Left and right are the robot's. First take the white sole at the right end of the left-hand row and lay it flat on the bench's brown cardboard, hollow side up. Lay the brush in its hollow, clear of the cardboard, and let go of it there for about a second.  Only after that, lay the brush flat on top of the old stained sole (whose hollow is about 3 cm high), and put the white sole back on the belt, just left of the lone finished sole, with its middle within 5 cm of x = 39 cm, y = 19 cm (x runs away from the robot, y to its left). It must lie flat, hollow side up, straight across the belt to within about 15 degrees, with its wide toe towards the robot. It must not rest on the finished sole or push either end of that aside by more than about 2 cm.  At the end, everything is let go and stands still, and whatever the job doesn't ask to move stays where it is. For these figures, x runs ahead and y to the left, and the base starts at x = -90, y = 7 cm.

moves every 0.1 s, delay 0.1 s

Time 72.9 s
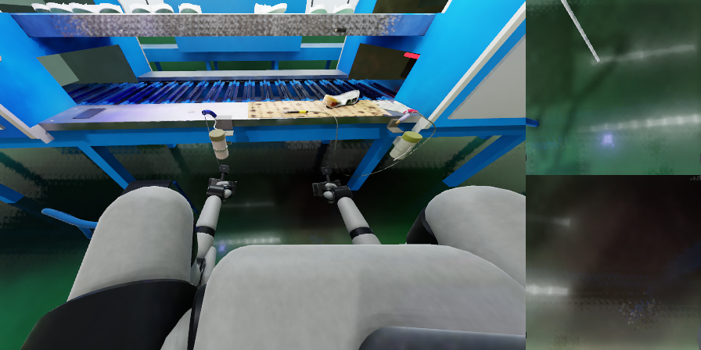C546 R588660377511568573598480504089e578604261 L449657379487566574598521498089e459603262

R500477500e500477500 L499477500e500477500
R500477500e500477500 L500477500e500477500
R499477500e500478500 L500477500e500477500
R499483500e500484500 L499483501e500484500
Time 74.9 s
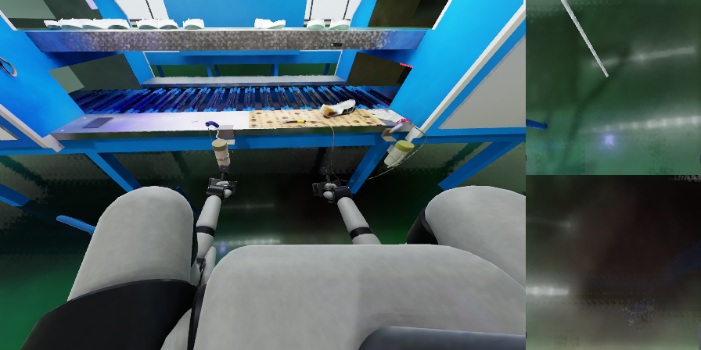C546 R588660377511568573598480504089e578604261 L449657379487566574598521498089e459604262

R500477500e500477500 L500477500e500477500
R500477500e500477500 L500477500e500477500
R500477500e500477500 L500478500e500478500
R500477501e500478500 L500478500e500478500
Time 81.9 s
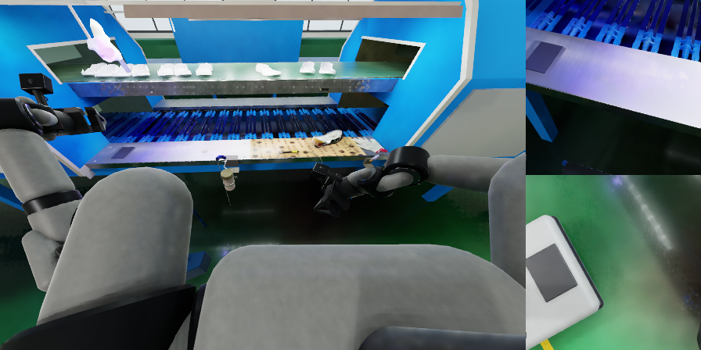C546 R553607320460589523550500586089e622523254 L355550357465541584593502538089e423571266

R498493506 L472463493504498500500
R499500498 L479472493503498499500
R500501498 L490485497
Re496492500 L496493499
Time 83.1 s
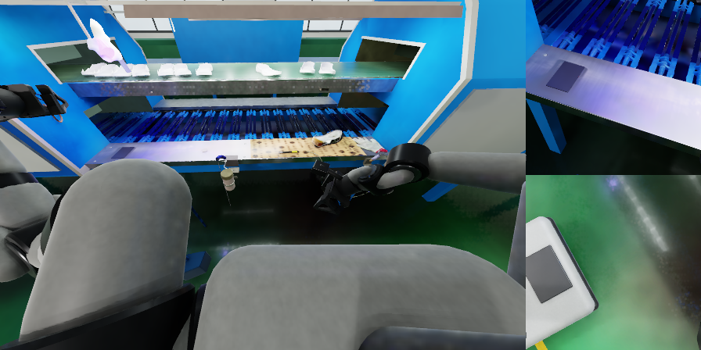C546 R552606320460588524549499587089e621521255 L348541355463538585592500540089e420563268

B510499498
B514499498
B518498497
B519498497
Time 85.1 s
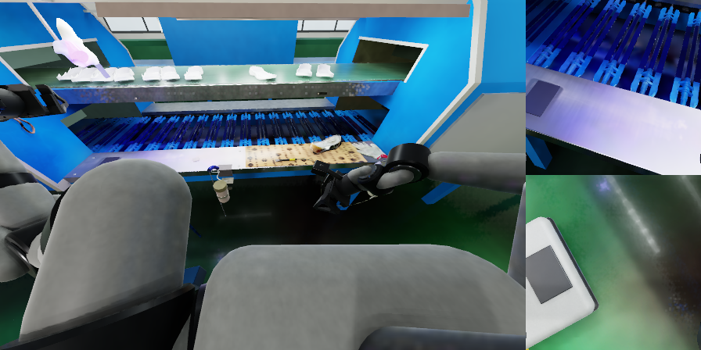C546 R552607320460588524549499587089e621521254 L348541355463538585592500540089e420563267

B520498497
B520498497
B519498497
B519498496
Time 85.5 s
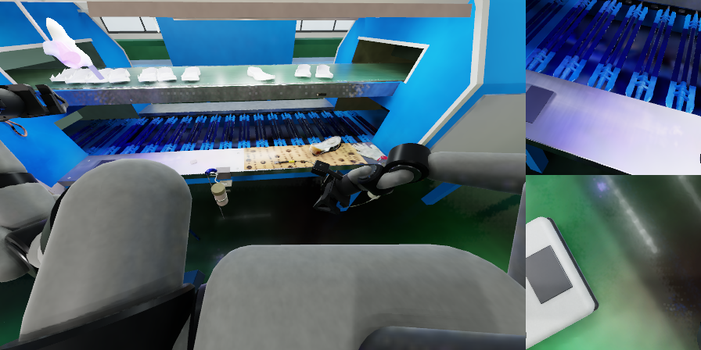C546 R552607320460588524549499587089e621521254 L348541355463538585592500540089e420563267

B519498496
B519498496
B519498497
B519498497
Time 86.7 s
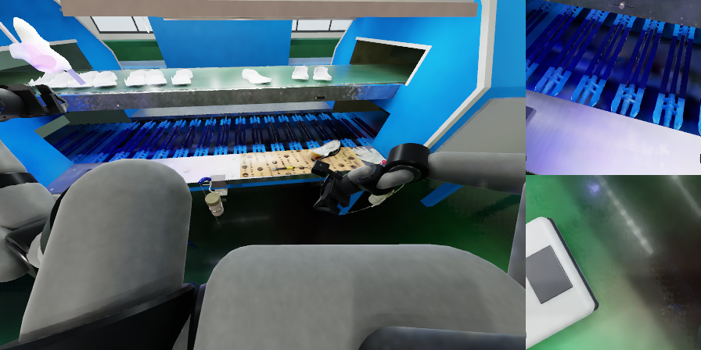C546 R552607320460588524549499587089e621521254 L348541355463538585592500540089e420563267

B519498496
B519498496
B519498496
B520498497
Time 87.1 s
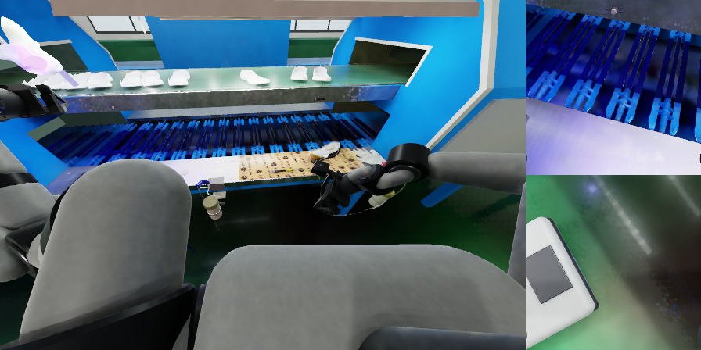C546 R552607320460588524549499587089e621521254 L348541355463538585592500540089e420563267

B520498497
B520498497
B519497497
B519497496
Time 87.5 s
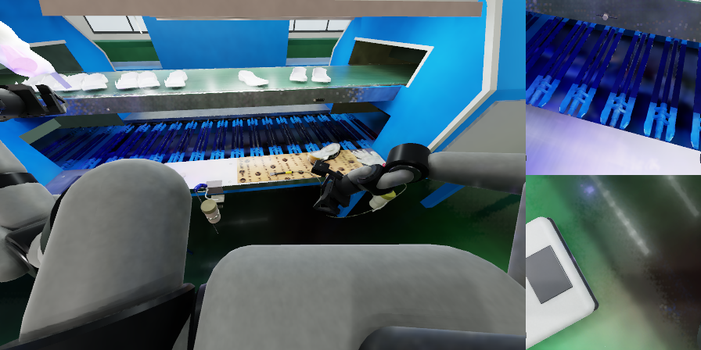C546 R552607320460588524549499587089e621521254 L348541355463538585592500540089e420563267

B519498496
B519498497
B520498497
B519498497
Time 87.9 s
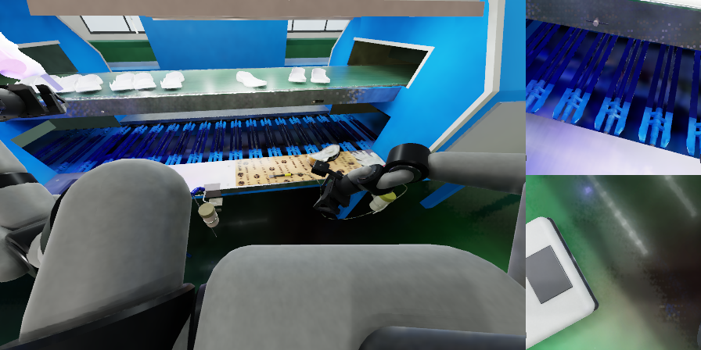C546 R552607320460588524549499587089e621521254 L348541355463538585592500540089e420563267

B520498497
B519498496
B519498496
B519498496
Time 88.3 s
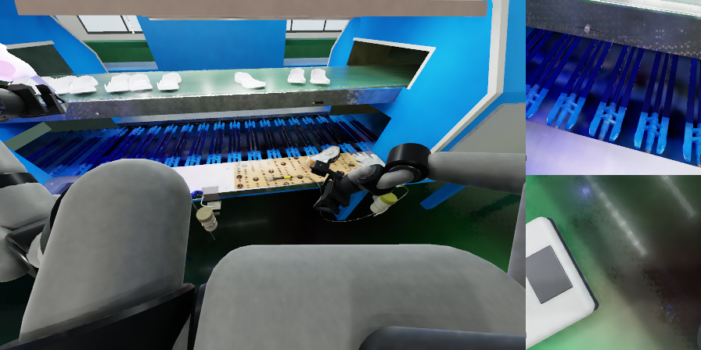C546 R552607320460588524549499587089e621521254 L348541355463538585592500540089e420563267

B519498497
B520498497
B520498497
B520498496
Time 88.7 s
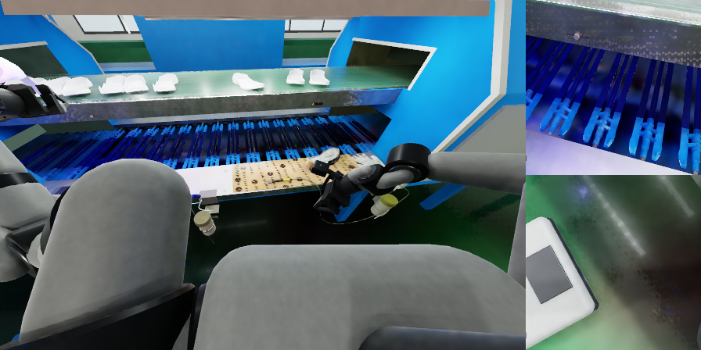C546 R552607320460588524549499587089e621521254 L348541355463538585592500540089e420563267

B519498496
B519498497
B519498497
B519498497
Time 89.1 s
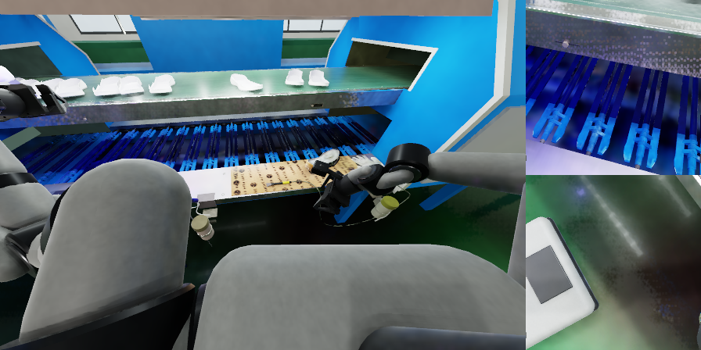C546 R552607320460588524549499587089e621521254 L348541355463538585592500540089e420563267

B519498497
B519498496
B520498496
B520498497
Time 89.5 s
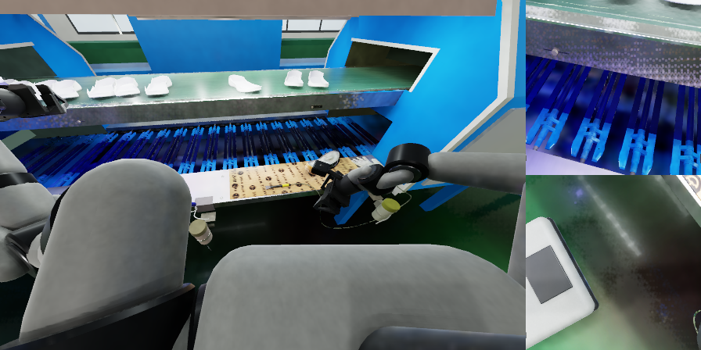C546 R552607320460588524549499587089e621521254 L348541355463538585592500540089e420563267

B520498497
B520498497
B519498497
B519498496
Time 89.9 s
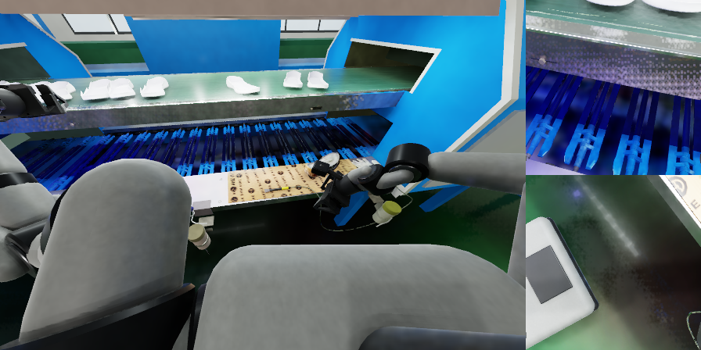C546 R552607320460588524549499587089e621521254 L348541355463538585592500540089e420563267

B519497496
B519497497
B519498497
B519498496
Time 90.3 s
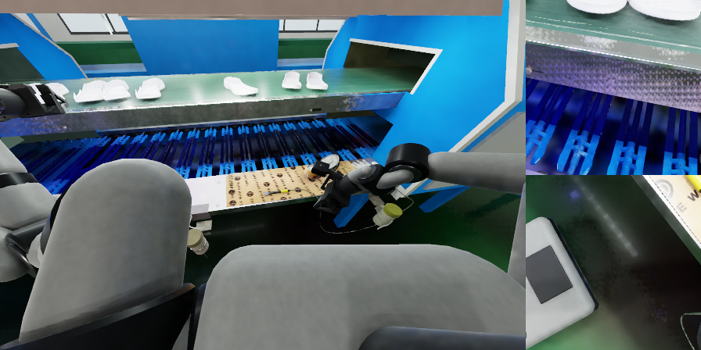C546 R552607320460588524549499587089e621521254 L348541355463538585592500540089e420563267

B519498497
B520498497
B520498496
B520498496
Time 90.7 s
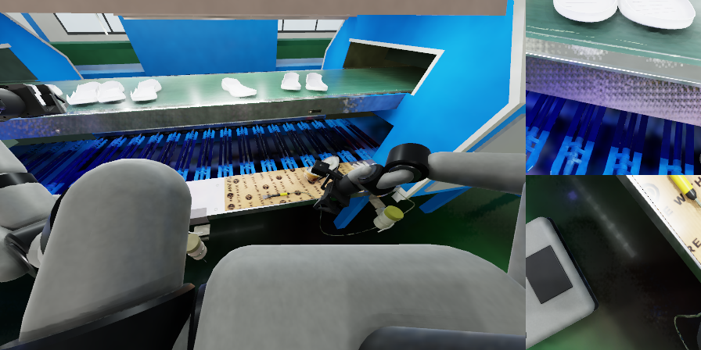C546 R552607320460588524549499587089e621521254 L348541355463538585592500540089e420563267

B520498497
B519498497
B519498497
B519498496
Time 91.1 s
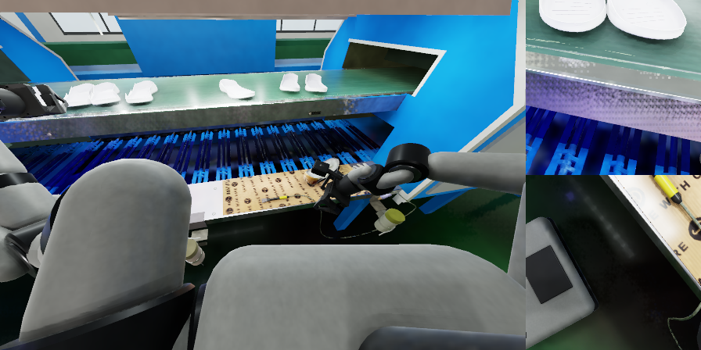C546 R552607320460588524549499587089e621521254 L348541355463538585592500540089e420563267

B519498496
B519498497
B519498497
B519498497
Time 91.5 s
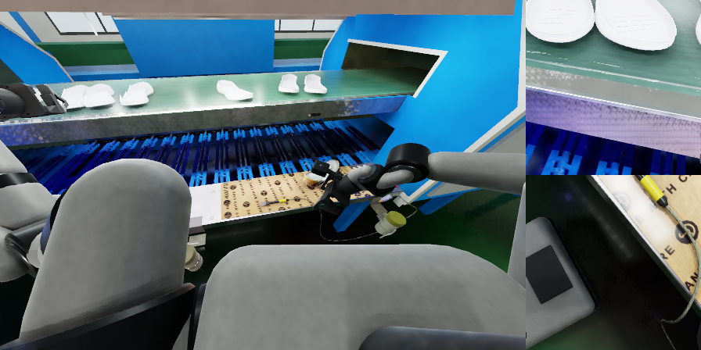C546 R552607320460588524549499587089e621521254 L348541355463538585592500540089e420563267

B520498497
B520498496
B520498496
B519498496
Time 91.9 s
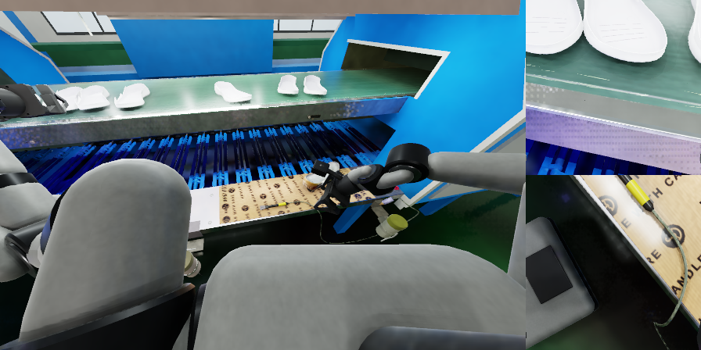C546 R552607320460588524549499587089e621521254 L348541355463538585592500540089e420563267

B519498497
B519498497
B519498497
B520498497
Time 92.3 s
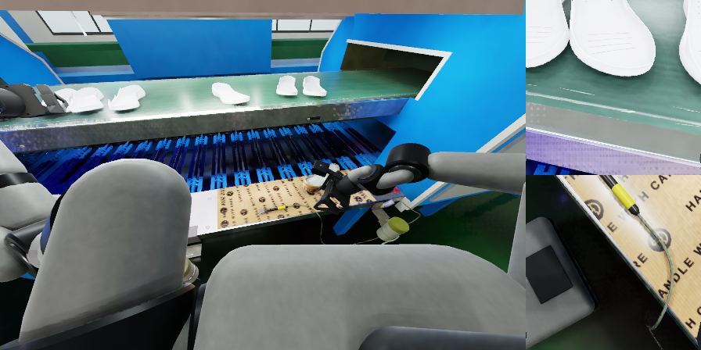C546 R552607320460588524549499587089e621521254 L348541355463538585592500540089e420563267

B520498496
B520498496
B519498497
B519498497
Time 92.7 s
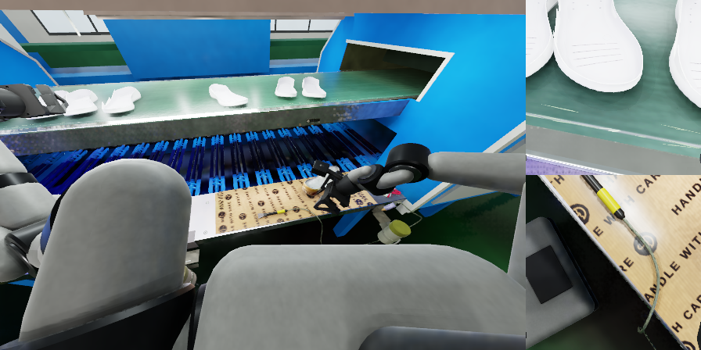C546 R552607320460588524549499587089e621521254 L348541355463538585592500540089e420563267

B519498497
B519498496
B519498496
B520498497
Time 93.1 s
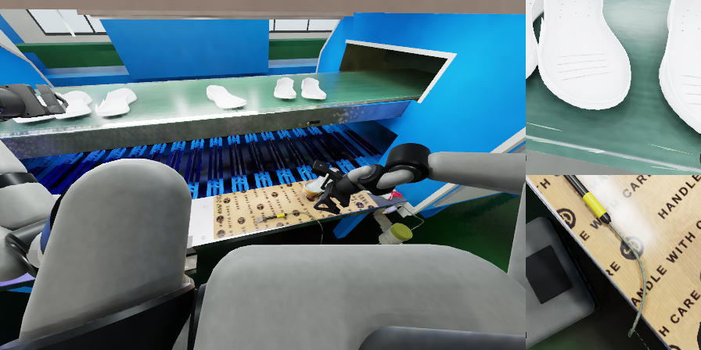C546 R552607320460588524549499587089e621521254 L348541355463538585592500540089e420563267

B520498497
B520498497
B519498497
B519498496
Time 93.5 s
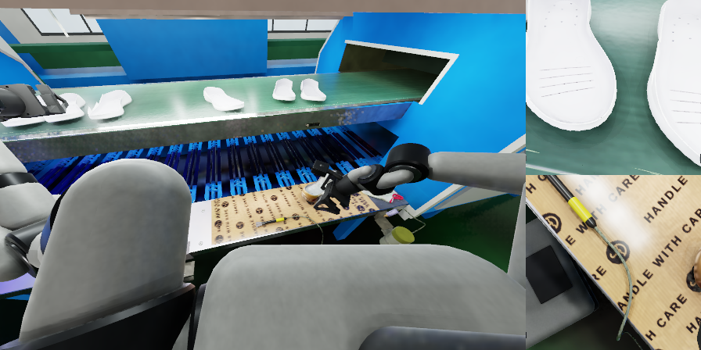C546 R552607320460588524549499587089e621521254 L348541355463538585592500540089e420563267

B519498496
B519498496
B520498497
B520498497
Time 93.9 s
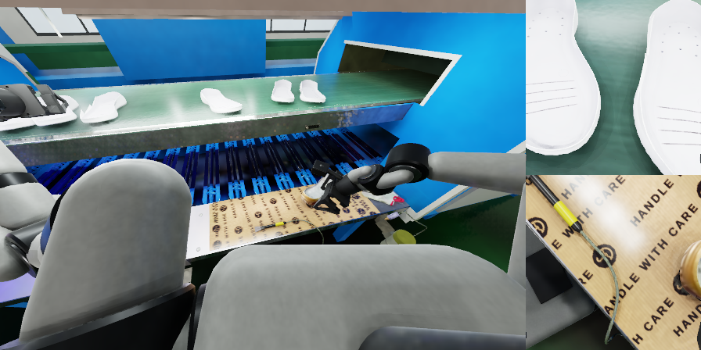C546 R552607320460588524549499587089e621521254 L348541355463538585592500540089e420563267

B520498497
B519498497
B519498497
B519498496
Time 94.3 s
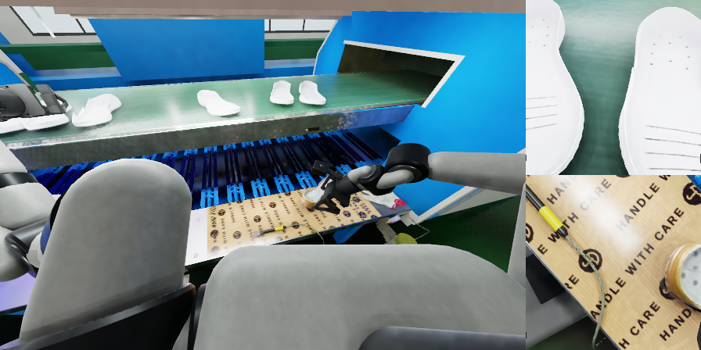C546 R552607320460588524549499587089e621521254 L348541355463538585592500540089e420563267

B519498496
B519498496
B520498497
B520498497
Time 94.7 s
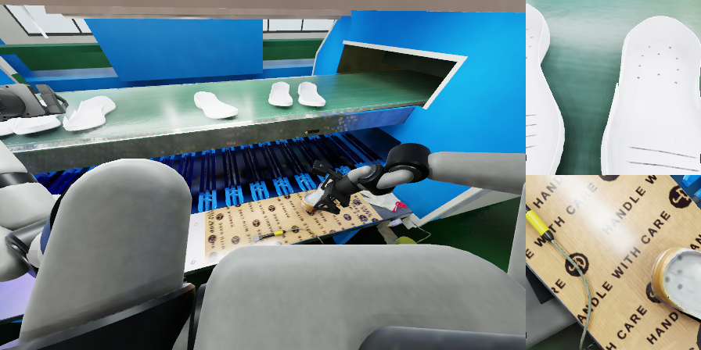C546 R552607320460588524549499587089e621521254 L348541355463538585592500540089e420563267

B520498497
B520498497
B519498496
B519498496
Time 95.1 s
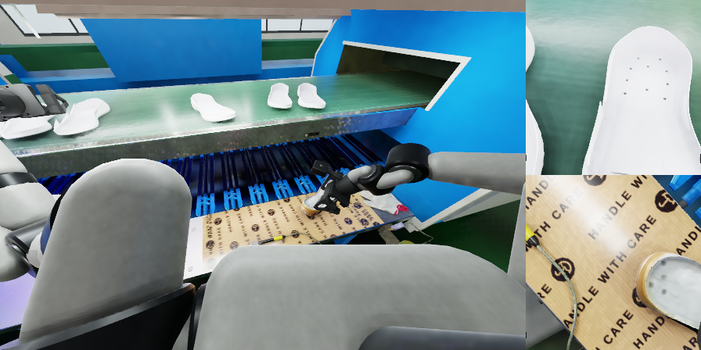C546 R552607320460588524549499587089e621521254 L348541355463538585592500540089e420563267

B519498496
B519498497
B519498497
B519498497
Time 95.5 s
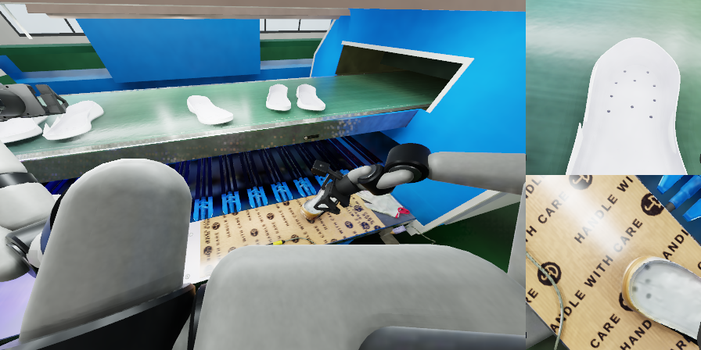C546 R552607320460588524549499587089e621521254 L348541355463538585592500540089e420563267

B515498498
B510499498
B505499499
hold
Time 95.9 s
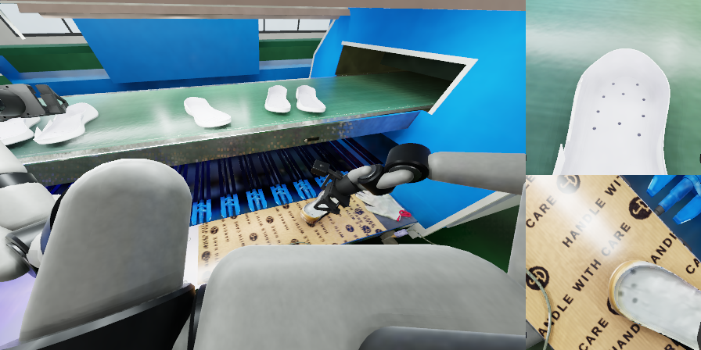C546 R552607320460588524549499587089e621521254 L348541355463538585592500540089e420562267

hold
hold
L498504505497501499500
L496509510494501498500
L494516519490502497500
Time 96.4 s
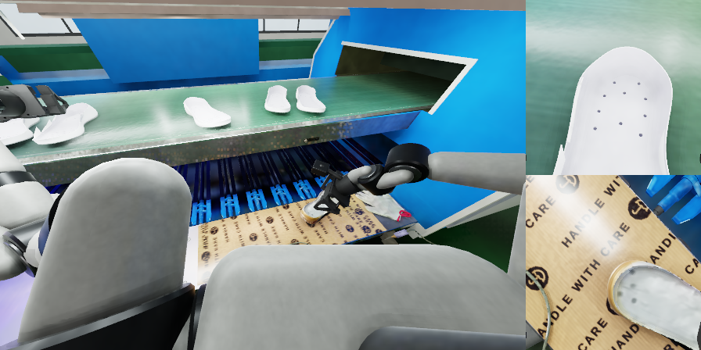C546 R552607320460588524549499587089e621521254 L347544357465542584592499539089e419559268

L491519523488502496500
L491518516491501498500
L493511507497500500500
L496510503
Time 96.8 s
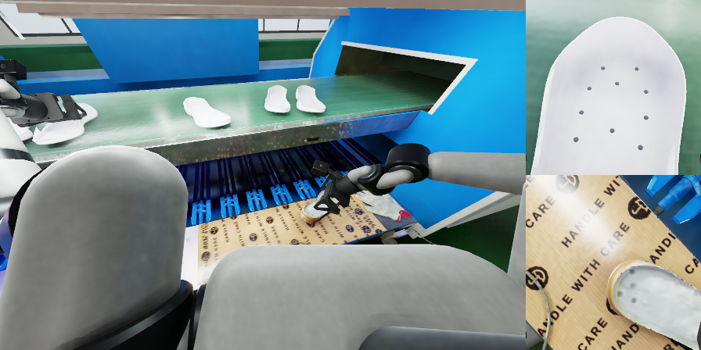C546 R552607320460588524549499587089e621521254 L345551364468552579593500537089e419552272

L498515502
L500511502
L499507500
L499502500
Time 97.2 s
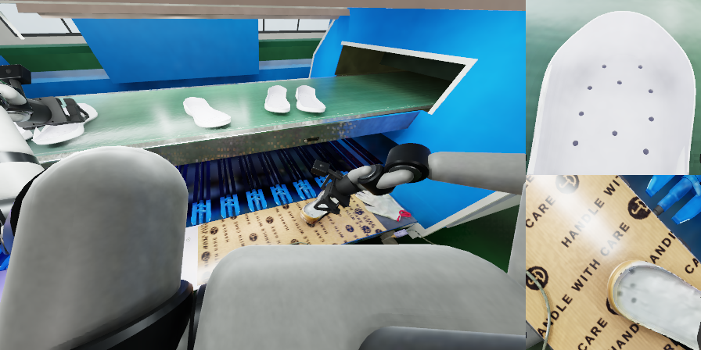C546 R552607320460588524549499587089e621521254 L345555364469553579593500537089e419552272

hold
hold
hold
hold
